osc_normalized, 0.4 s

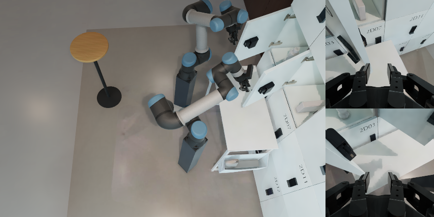R -282 -207 533, -41 21 -88, 47 88 -1, 35. L -287 168 523, -57 22 -79, 36 93 0, 33. Camera 301 950 1838, -3 -45 -89, -100 7 0

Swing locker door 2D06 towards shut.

[-0.008, -0.117, 0.030, 0.008, 0.002, -0.014, 0.19, -0.071, -0.083, 0.023, 0.012, 0.021, -0.026, 0.23]
